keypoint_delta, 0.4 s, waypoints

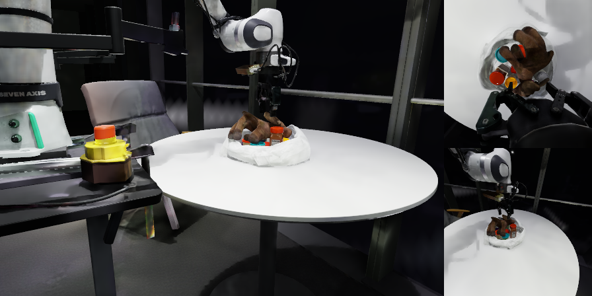R 164 157 1051, 1 100 2, -28 -1 96, 84. Camera 296, 0 26 97, 100 0 0

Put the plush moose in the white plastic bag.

R493414496496499500498501492
